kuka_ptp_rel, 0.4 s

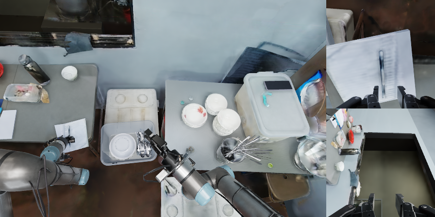R joints 109 -84 134 -230 -69 90, 436 -2 403, 76 65 0, 0 0 100, 39. L joints 80 -47 130 -207 -76 -10, 590 498 -56, 58 15 -80, -11 99 10, 35. Camera 173 8 1143, 45 -9 -89, -5 -100 8

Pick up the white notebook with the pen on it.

R: GRIP(39.1)
L: PTP_REL {A1 -7.59, A2 2.36, A3 9.60, A4 -15.85, A5 12.80, A6 8.17}
L: GRIP(40.3)
